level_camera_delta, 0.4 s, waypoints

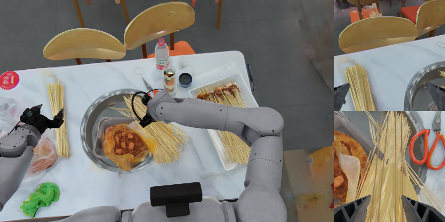R -78 1135 406, -23 95 22, 72 1 70, 32. L -451 1054 406, 12 58 81, 99 2 -16, 83. Camera 1285, -1 94 35, 100 1 0

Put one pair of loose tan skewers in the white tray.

R491503503500500500499 L497499500500500500500
